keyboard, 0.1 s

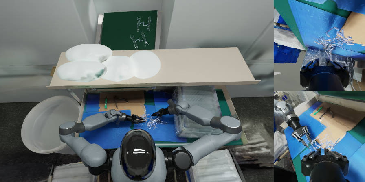R 115 1221 492, -73 68 7, 49 44 75, 12. L 41 1254 450, 93 38 -2, -9 27 96, 21. Camera 1368, -2 85 52, 100 2 0

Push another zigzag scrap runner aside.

R> a9 f10 s6 k3 e4 j1 x1 L> r6 x21
